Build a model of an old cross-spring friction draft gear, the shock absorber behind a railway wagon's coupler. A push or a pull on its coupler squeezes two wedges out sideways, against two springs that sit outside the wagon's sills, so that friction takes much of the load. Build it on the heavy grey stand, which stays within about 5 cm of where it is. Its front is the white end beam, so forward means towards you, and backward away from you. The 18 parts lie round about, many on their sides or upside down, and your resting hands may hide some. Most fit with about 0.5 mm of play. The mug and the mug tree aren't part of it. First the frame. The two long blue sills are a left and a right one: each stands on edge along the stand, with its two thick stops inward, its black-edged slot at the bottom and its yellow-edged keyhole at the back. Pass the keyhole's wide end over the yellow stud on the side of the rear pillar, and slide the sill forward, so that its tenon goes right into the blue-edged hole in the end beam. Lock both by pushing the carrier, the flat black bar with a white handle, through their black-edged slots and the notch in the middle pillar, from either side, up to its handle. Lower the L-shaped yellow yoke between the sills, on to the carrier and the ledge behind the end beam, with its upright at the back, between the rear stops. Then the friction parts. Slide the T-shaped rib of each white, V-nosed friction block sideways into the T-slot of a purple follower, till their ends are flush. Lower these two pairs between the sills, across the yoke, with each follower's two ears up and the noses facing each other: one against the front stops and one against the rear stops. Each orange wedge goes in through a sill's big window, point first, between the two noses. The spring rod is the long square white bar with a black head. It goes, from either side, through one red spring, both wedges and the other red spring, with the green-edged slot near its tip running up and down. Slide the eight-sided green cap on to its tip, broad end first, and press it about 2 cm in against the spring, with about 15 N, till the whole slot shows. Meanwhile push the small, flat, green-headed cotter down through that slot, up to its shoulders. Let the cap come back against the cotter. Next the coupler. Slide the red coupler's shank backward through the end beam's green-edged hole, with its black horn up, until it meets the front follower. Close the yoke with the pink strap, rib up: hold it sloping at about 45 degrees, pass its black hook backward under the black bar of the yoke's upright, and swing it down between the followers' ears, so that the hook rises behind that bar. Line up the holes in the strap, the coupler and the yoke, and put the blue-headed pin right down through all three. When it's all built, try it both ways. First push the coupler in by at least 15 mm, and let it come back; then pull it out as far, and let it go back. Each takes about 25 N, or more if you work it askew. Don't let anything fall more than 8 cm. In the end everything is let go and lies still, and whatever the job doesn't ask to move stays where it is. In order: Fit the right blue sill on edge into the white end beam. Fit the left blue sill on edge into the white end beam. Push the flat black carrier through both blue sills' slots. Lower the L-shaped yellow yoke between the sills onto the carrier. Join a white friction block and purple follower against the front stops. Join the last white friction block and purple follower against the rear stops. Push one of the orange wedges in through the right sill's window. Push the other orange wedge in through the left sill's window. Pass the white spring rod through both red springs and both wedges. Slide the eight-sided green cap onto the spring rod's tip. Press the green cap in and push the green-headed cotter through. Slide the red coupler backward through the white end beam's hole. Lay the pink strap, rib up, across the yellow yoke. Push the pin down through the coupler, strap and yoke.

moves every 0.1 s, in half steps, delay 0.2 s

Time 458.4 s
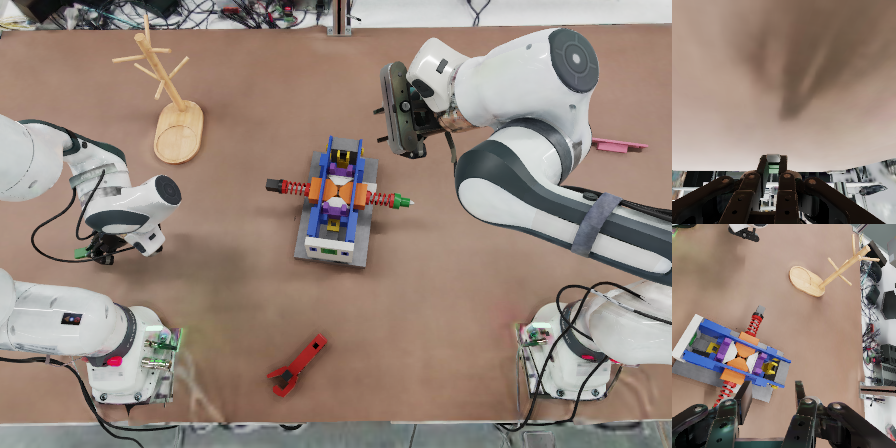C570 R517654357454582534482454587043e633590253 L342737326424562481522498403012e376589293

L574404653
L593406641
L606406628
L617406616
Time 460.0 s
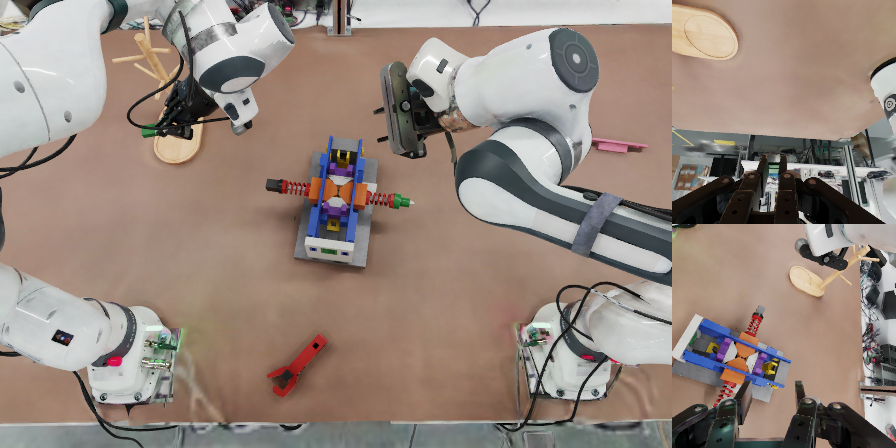C570 R517654357454582534482454587043e633590253 L410672368423563487517501401012e389592296

L632454493499488502490
L607472499501486503490
L585484506501486503490
L565496515503486503490
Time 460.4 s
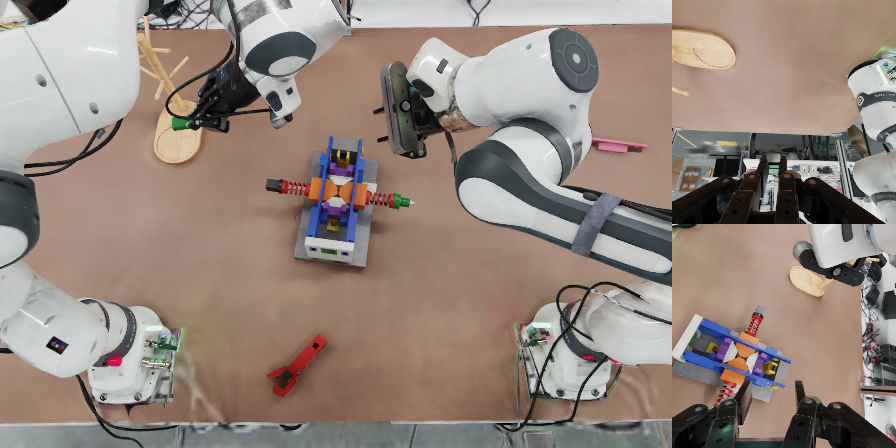C570 R517654357454582534482454587043e633590253 L430659362423563488515499401012e397596301

L550504520503486503490
L533512527503486503490e535544555
L521518531503486503490e528538553
L510522536503486503490
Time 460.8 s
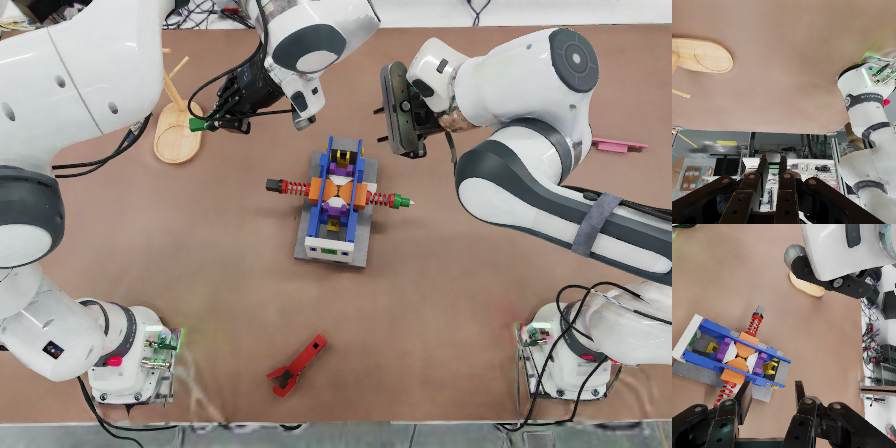C570 R517654357454582534482454587043e633590253 L440655359423563487515498401012e403599303

L501524543503486503490
L496524545503486503490
L495522543505486504490
L498522540503490503490
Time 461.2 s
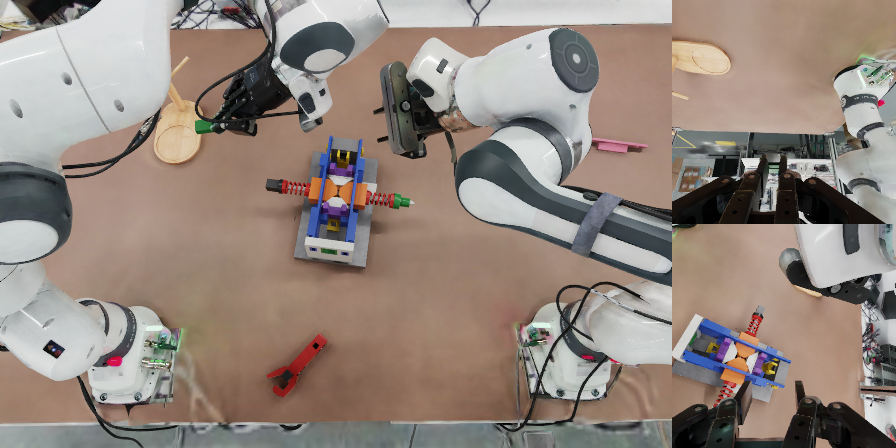C570 R517654357454582534482454587043e633590253 L442654358423563486516498401012e404600305

L501518532503494503490
L503514520
L505508508
L504500500
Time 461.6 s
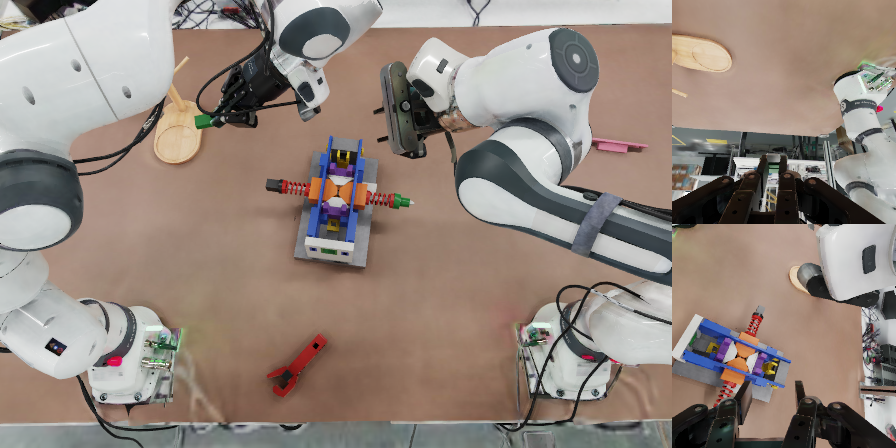C570 R517654357454582534482454587043e633590253 L441657362424563483522499402012e405602309

L501494496
L499492497
L496494499
L496496499
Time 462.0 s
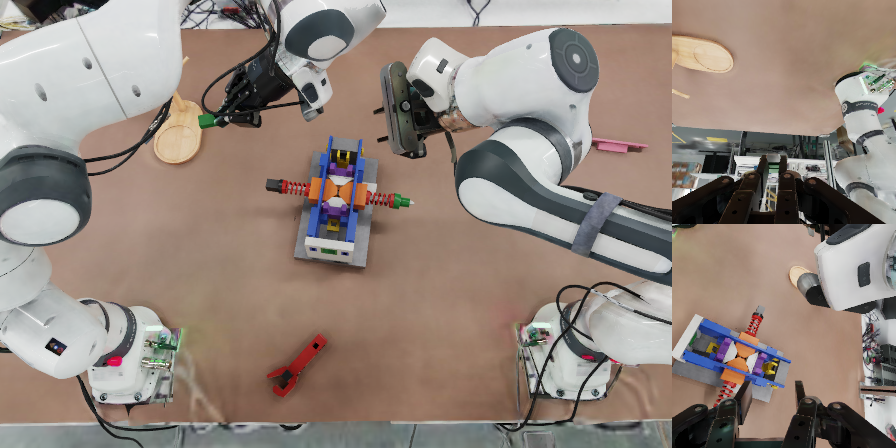C570 R517654357454582534482454587043e633590253 L442658363423562483521500402012e406604311

L494498498
L494498498
L494498498
L494498498
L494500500
L494502500
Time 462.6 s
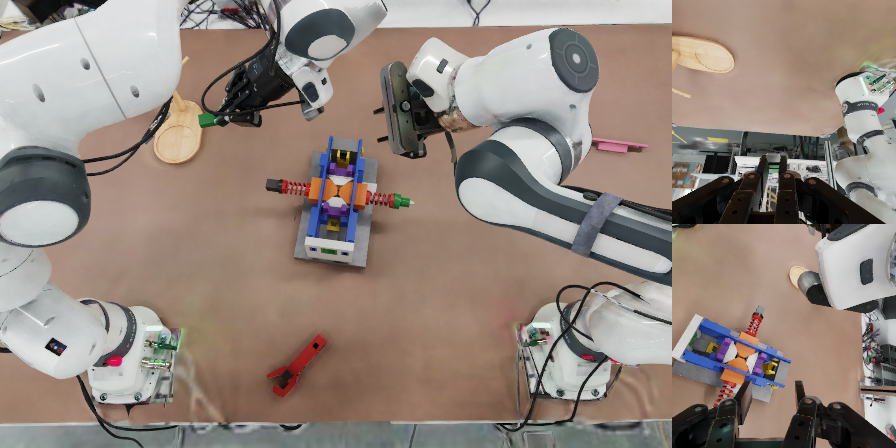C570 R517654357454582534482454587043e633590253 L442657363424562484521500402012e406604310

L496504499
L496504499
hold
hold
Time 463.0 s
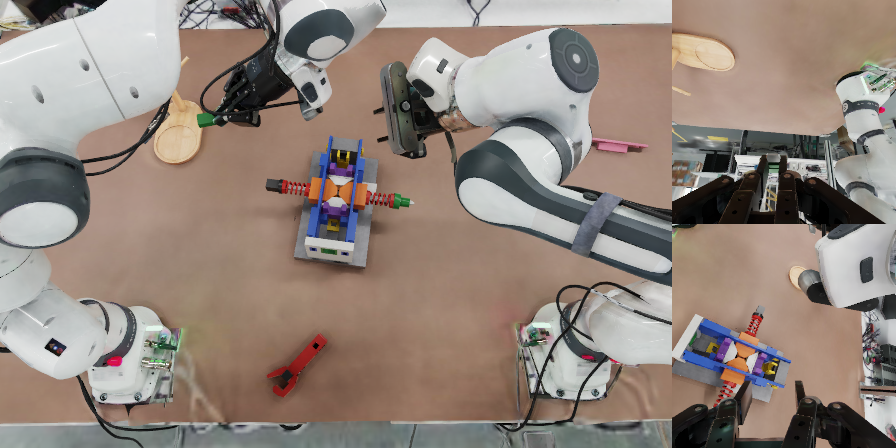C570 R517654357454582534482454587043e633590253 L442657363423562484521501402012e406603310

hold
hold
L503502503
L503502503
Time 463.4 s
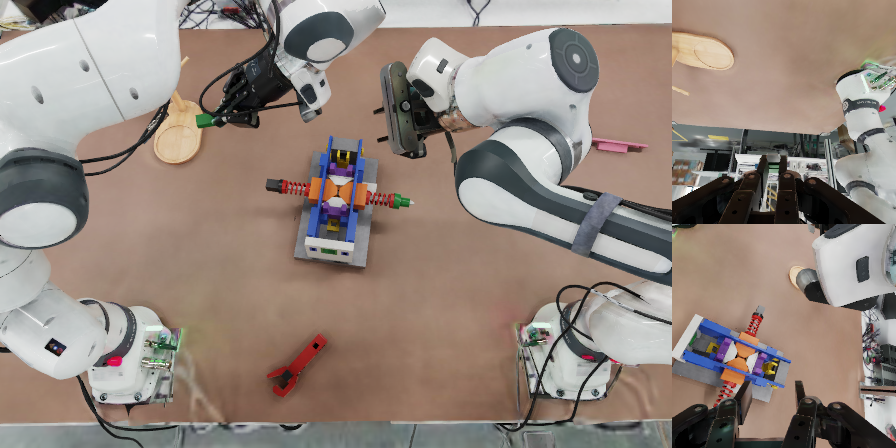C570 R517654357454582534482454587043e633590253 L441657362423561484521500402012e406603310

hold
hold
L509504486498492499490
L519508471498484499490
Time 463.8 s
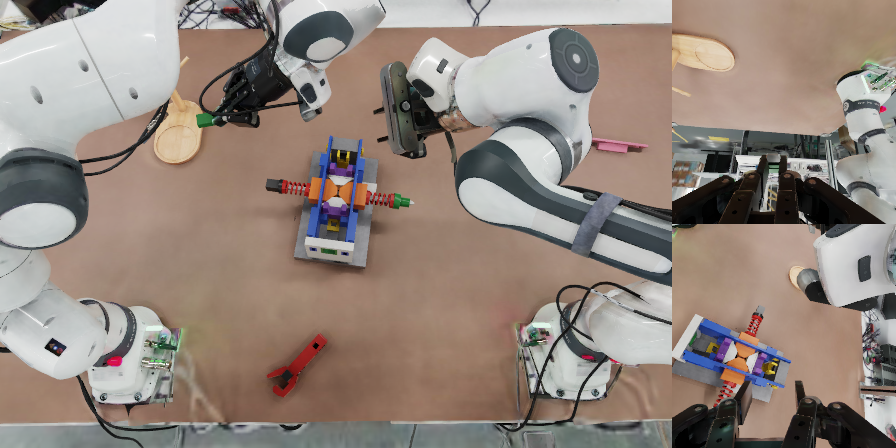C570 R517654357454582534482454587043e633590253 L442657363423562484521500402012e406603310

L533512450497470497490
L544516433495458496490
L556518418492442499490
L567518412487428500490
L578522416483418505490
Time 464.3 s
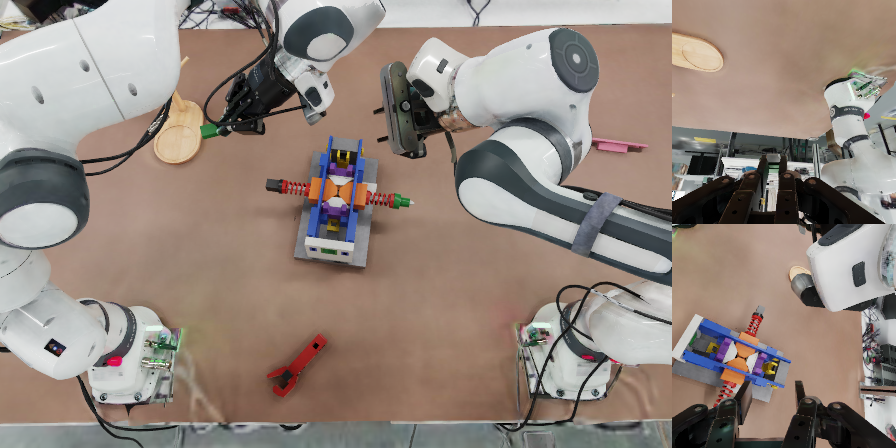C570 R517654357454582534482454587043e633590253 L444659357426563476531500405012e406604310

L586524423480412508490
L590526441478410513490
L594528453475410516490
L595528473472412519490
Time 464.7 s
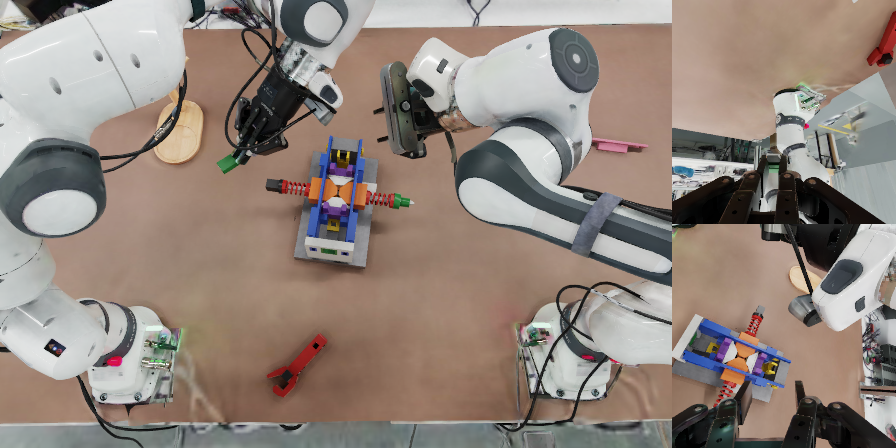C570 R517654357454582534482454587043e633590253 L454663343442561447564495424012e407607314

L597530486469412521490
L594530498466414524490
L594530505461416526490
L590528510455420528490
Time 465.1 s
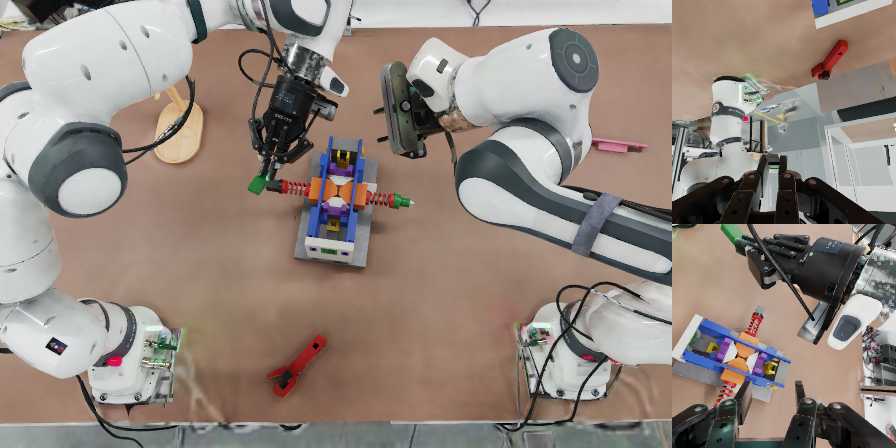C570 R517654357454582534482454587043e633590253 L468669338471548417593494464012e407613322

L589528513452422531490
L585526523448426532490
L584524531443428532490
R492512505 L579520546440432531490
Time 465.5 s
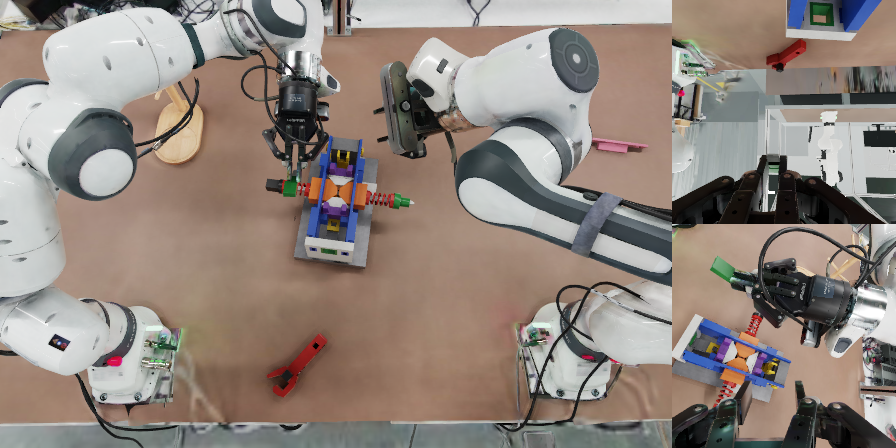C570 R517654357454582534482454587043e633590253 L479674340499531405600502499012e405617328

R485524512 L575518557436434530490
R473544522500498500507 L566514575430438528490
R464558529501498498507 L559510590426440526490
R459566530501498498506 L548506596430448523490
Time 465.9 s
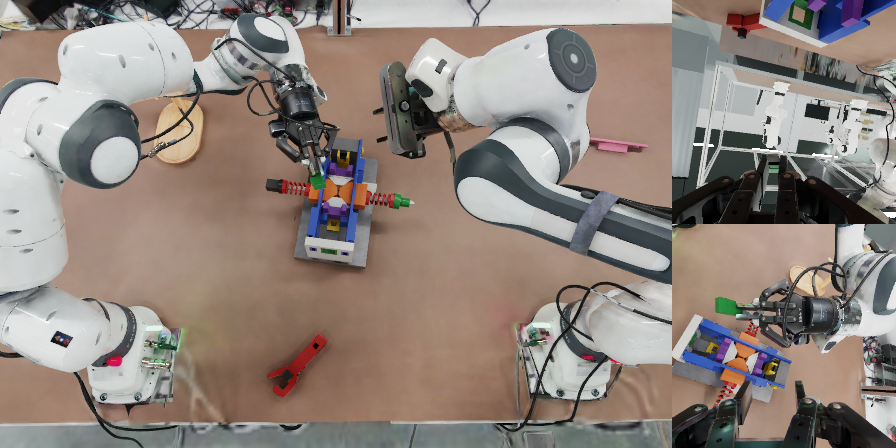C570 R517655358454582533482455587043e632589255 L490680346529509405593520531012e402621333

R459564530 L538502599434456518490
R466552528 L531496590444466514490
R475540527 L530492581452474510490
R484522520 L528488568461480507490
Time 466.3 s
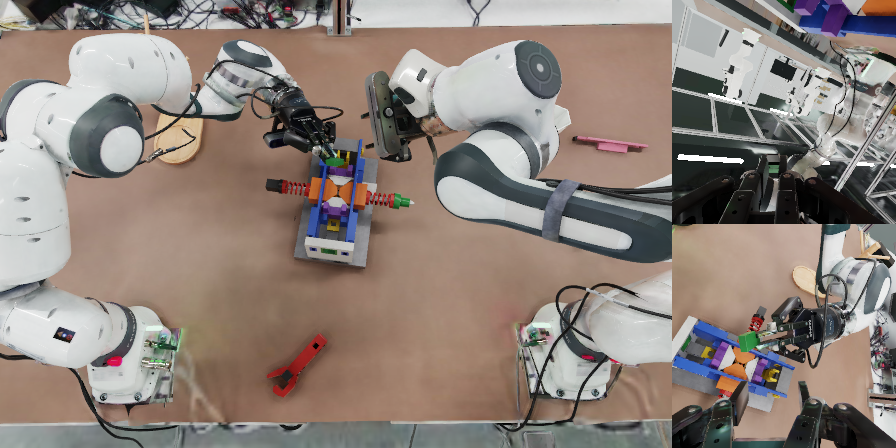C570 R512664361453582531481456588050e629588263 L496684358554487417579542545012e399627339

R493508514 L527486559467486503490
R497498508 L522482544474490501490
R500494506503504497500 L517478534479494499490
R502494505503504497500 L514476526484496496490
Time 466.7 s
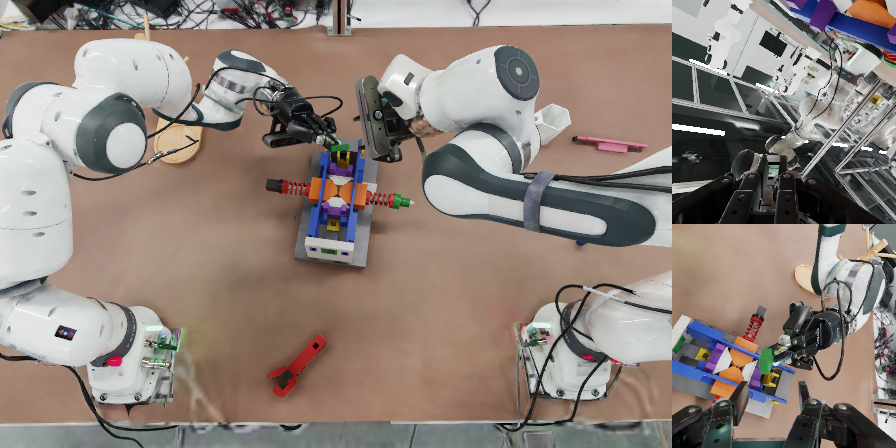C570 R509669363452583530480456588050e626587268 L498686366563479425572552546012e398631341

R504498506503504497500 L513476524484498496490
R505500504 L513476524485498494490
R504500501 L510480521489500496490
L505488515492500497490
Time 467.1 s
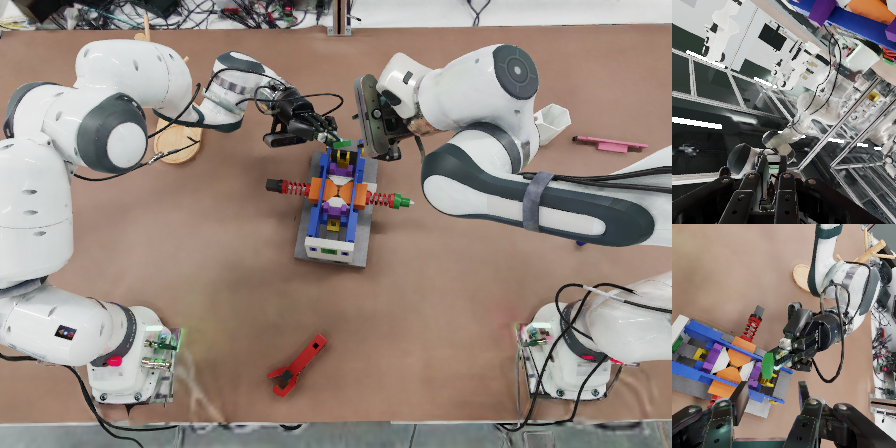C570 R509668364453583531480455587050e625587268 L499684368564476427571554545012e398632342

R503498499 L501494509
R503498499
R503498499 L499498497
R504498500 L498496495
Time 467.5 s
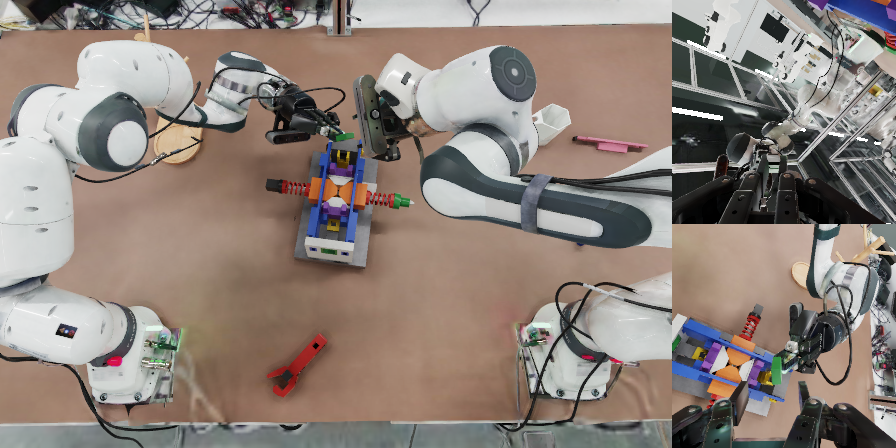C570 R509668364454583532481455588050e625587268 L500683370565473429571555544012e397634343

R503498499 L498498495
R503498499 L500498496
R503498499
R503498499
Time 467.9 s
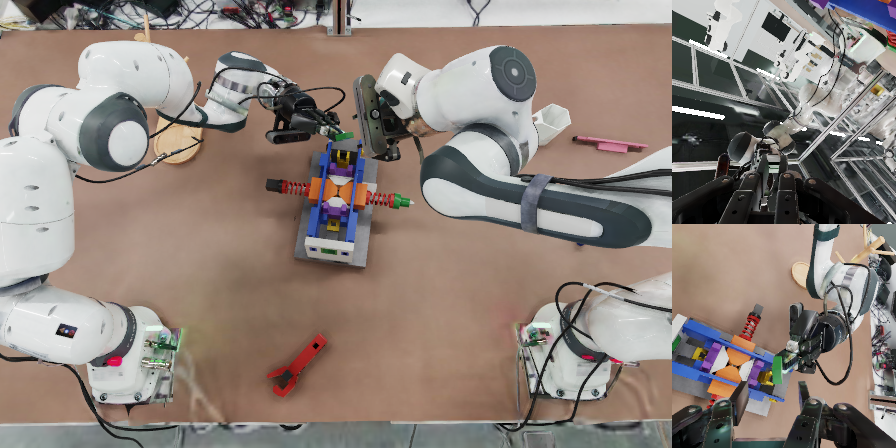C570 R509668364454583532481455588050e625587268 L500683370564472428572555543012e397634343

R503498499
hold
hold
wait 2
R503502499
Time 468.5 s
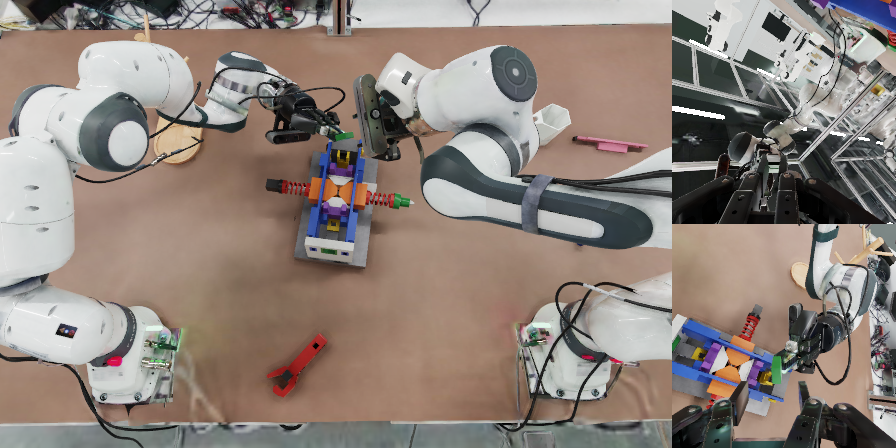C570 R509668364454582532481455587050e625587268 L500683370564472428572554543012e397634343

R503502499
R503502499
R503502499
R503502499
R503502499
R503502499
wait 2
L498504499
L498504499
R495510502500502500494 L498504499
R485520505503502499494
R479530510502502501495
R471536515
R465538519
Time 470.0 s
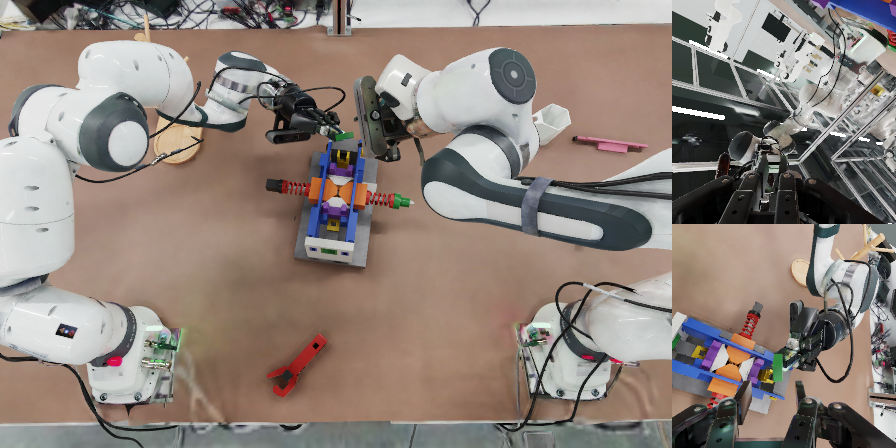C570 R509669363455583533482455587043e625587268 L500683370564473428572555543012e397634343

R462538522
R462536522
R461532520
R461526518
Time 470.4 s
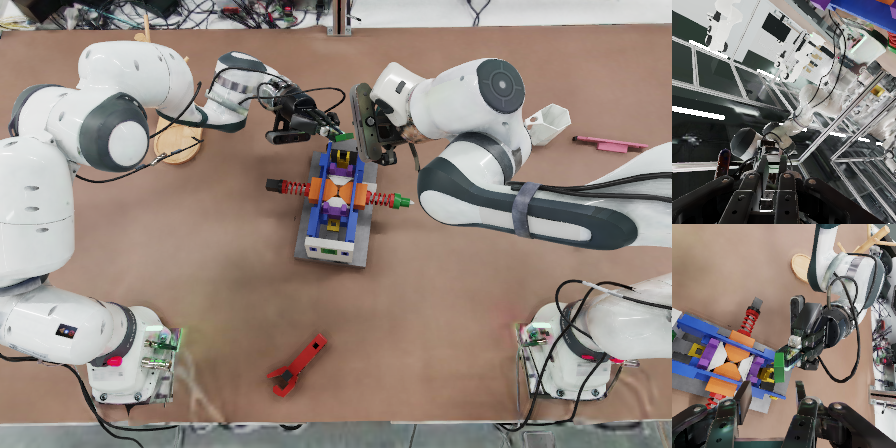C570 R508673364456583534482455587044e624587270 L500683370564473428572555543012e397634343

R460522515498498506500
R460516515498498506500
R460512515498498506500
R461508513500496506500
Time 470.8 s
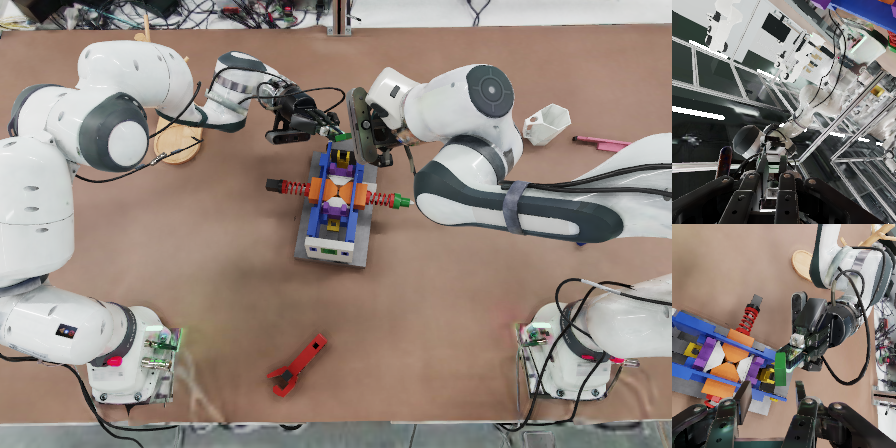C570 R508677366457584534482455587044e622588274 L500683370564473428572555543012e397634343

R464506512500496506500
R464504510499496508492
R466502511497498508492
R467502509497498508488
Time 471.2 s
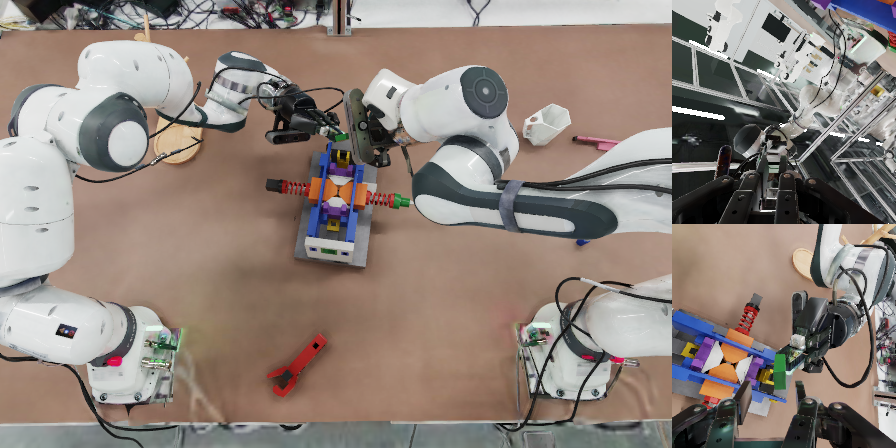C570 R507679366457584534481455587044e621588276 L500683370564473428572555543012e397634343

R469500510497498508500
R471502509498498506492
R481502506
R488502504499498502469
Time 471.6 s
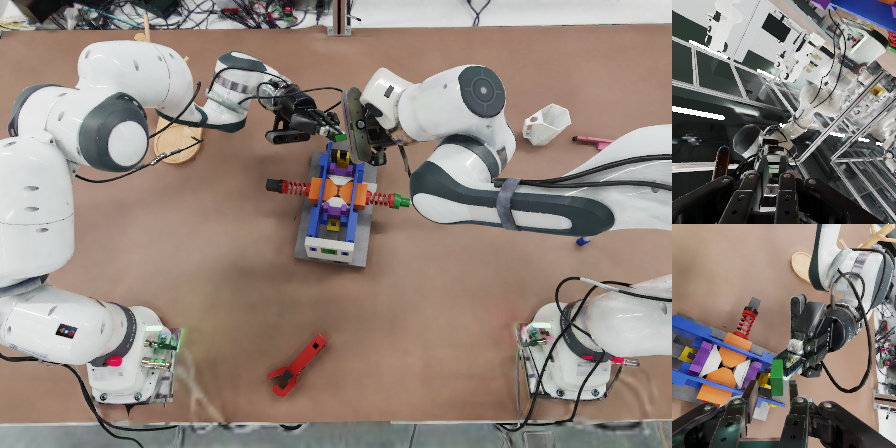C570 R505678367456583534482455587031e621588277 L500683370564473428572555543012e397634343

R497500501500498500472
R503498499503500499474
R505494498503500499488
R505494498503500499488
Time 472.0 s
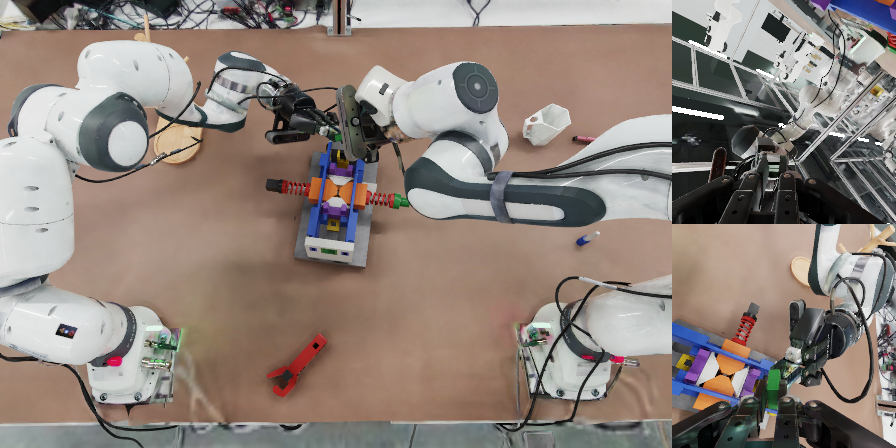C570 R502679368454583532482456588012e620588281 L500683370564473428571555543012e397634343

R505494498503500499488
R505494498
R505494498
R505494498
R505494498
R505496498
R505496498
R505498498
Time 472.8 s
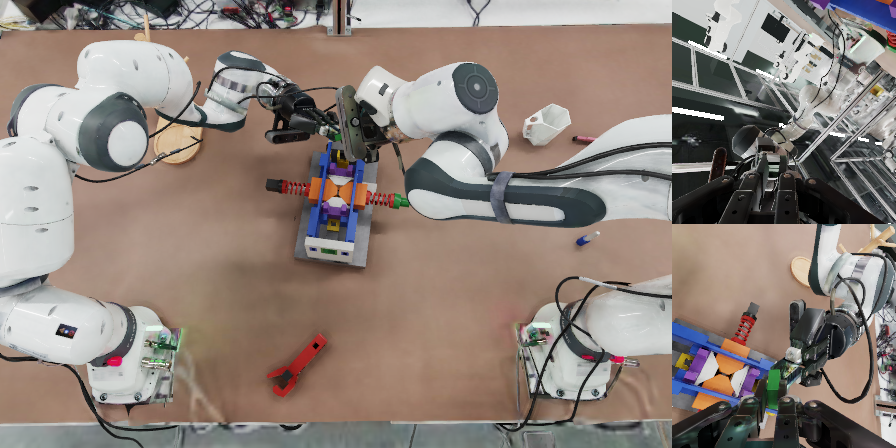C570 R502679368454583533482455587012e620588281 L500683370564473428572555544012e397633343

R504498500
hold
hold
L497504501
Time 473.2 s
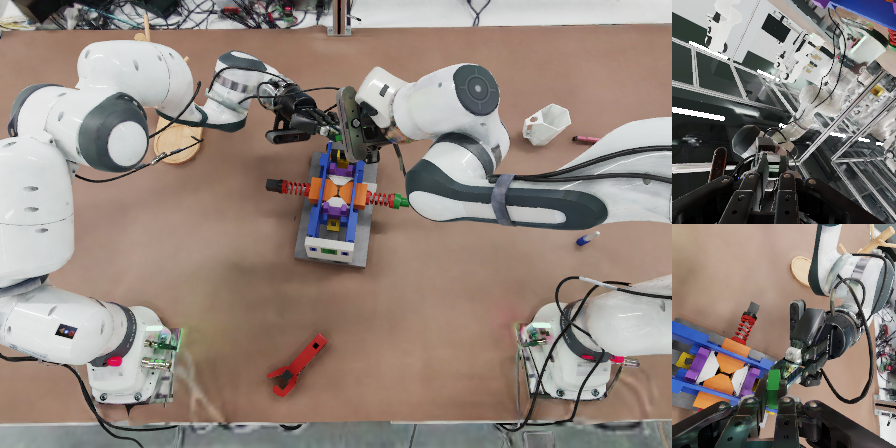C570 R502679367454583533482455587012e620588280 L500683370564473428572554543012e397633343

L497504501
L500502500500500500516
L501500498500500500516
L492502510500500500516
L482504521500500500509
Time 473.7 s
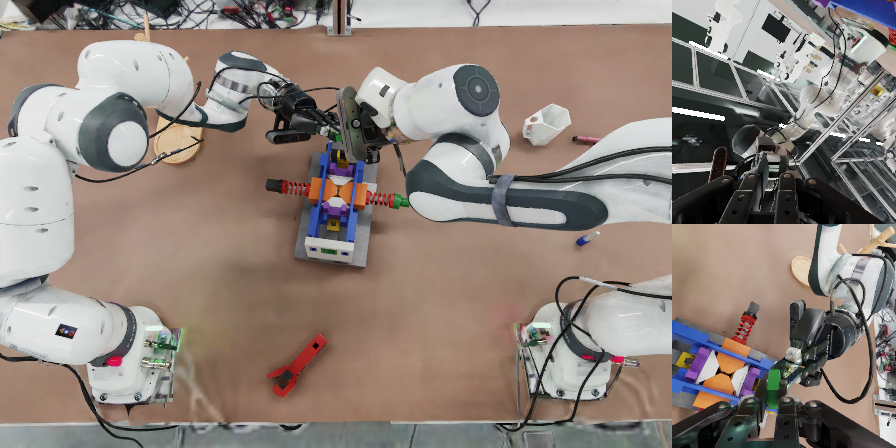C570 R502679367454582534482454587012e620588279 L500683370564473428572554543015e397633343

R501506498 L467508539
R499510497 L452512555
R499512497 L432520575
R499512497 L418524591
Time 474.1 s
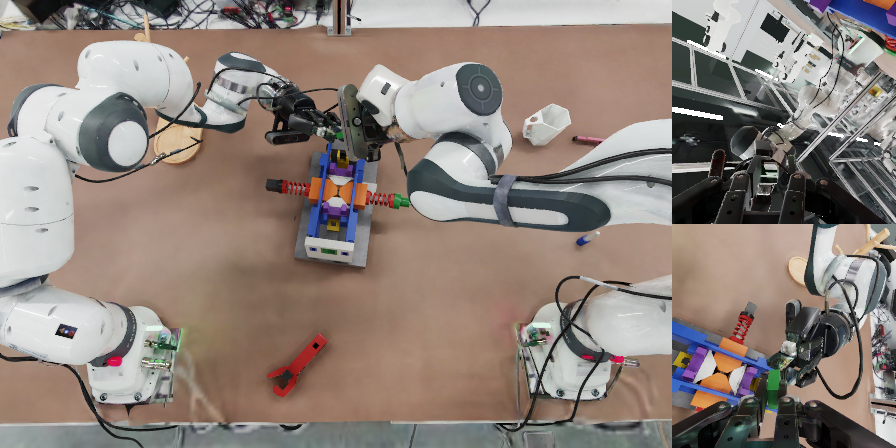C570 R503677368454582535482453587012e620588279 L499684371565473429571555544028e397634343

R499510497 L412526594500508496500
R499508497 L416526590499508497500
R505508515493504502490 L427522576499510497540
R512508530490510505490 L439518563501510498540
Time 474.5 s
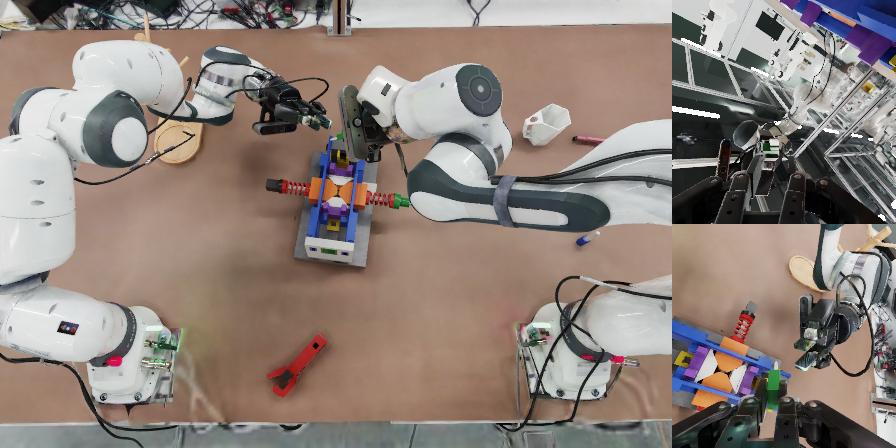C570 R503678368455582534482454587012e620588279 L490688382567473431570555546028e393639347

R524510556484520509490 L450512548501510498540
R533510574478528513490 L458508538503510499537
R541512598469544516490 L467504526503510499525
R547512615461554520490 L473500516502510501514
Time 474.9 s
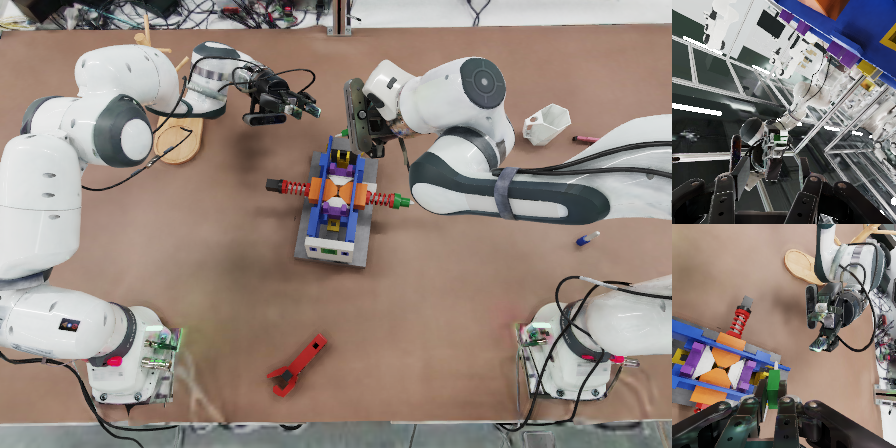C570 R508680373456583534490458590012e620588281 L483691391567472431570555546062e390649351

R546510624455566524490 L477498511502510501500
R543510627452570527490 L478496507502508501500
R541512620450574526490 L479494505502508501500
R540512613450574526490 L480496503500508500500
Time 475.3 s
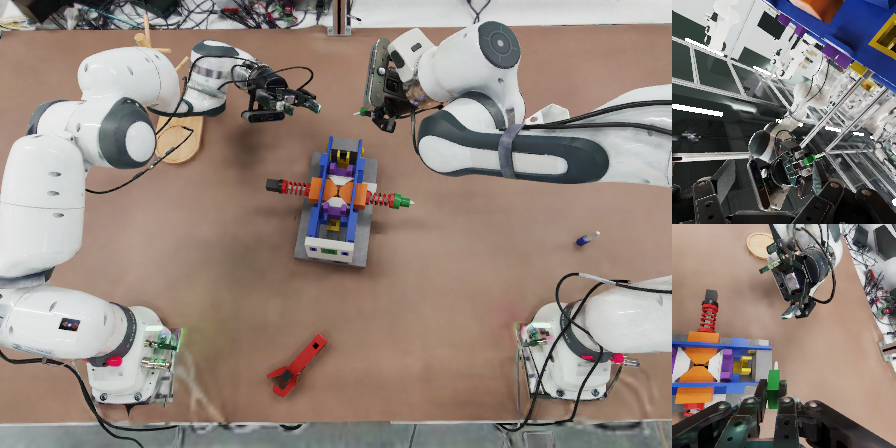C570 R517682388459585532519473595012e621589287 L482692392566472430571554546076e390652351

R541514602451576524490 L481496506500506500500
R544516595452576525490 L486498508
R548520584453578523490 L491498507
R555522576453578523490 L497498503
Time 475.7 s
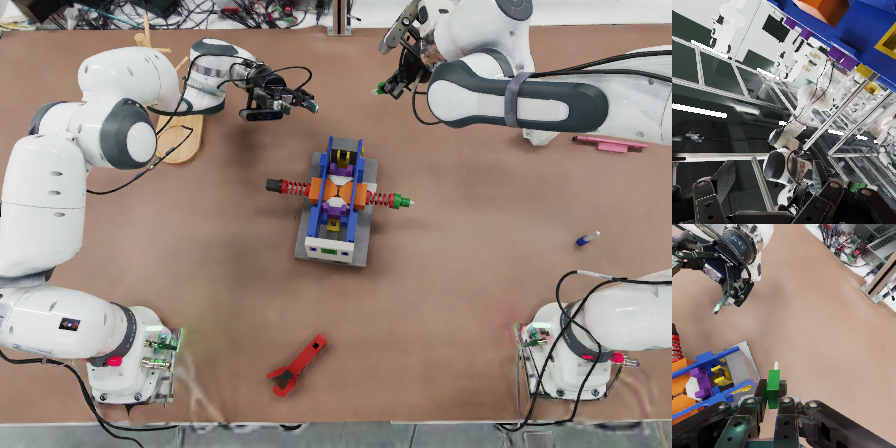C570 R527684404461588528557499582012e621590297 L480692392564472429572555543076e390653352

R562526559454578521490
R568530546454580521490 L505496498
R572534524456580520490 L505498498
R573536505457580518490 L505498498
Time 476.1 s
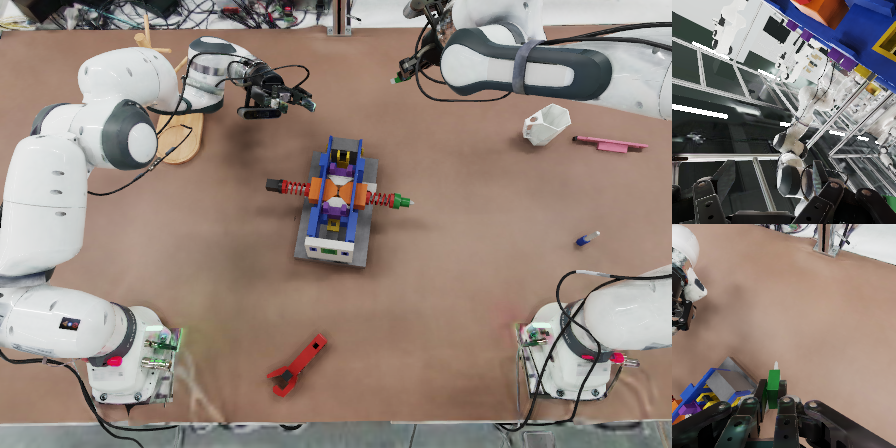C570 R539689415464590523584521550012e622592304 L479692393564473428572554543076e389654352

R571538479458582516490 L505498498
R573540459458582515490 L505498498
R567536433459582513490 L503498497
R563530415462584512490
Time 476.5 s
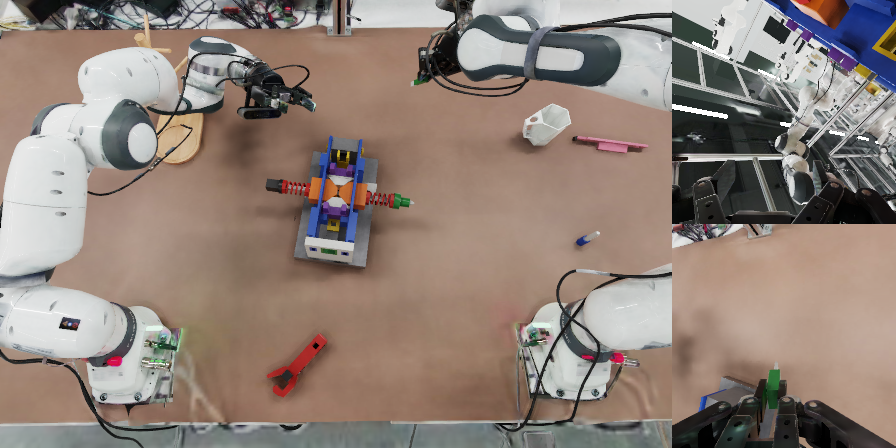C570 R550695417465592518594534505012e624593306 L479691393564472428572554543076e389654352

R553520396462584510490
R545514384463584508490
R534508374465586508490
R523506368466586507490
